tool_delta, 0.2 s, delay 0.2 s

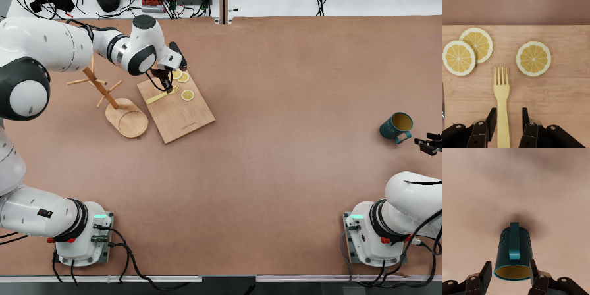R 740 912 378, -24 78 58, -92 1 -38, 52. L -237 956 633, 0 100 0, 46 0 -89, 36. Camera 1041, -1 94 35, 100 1 0

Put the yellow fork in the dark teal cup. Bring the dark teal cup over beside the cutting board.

R508503552500501500499 L489483540499499497500
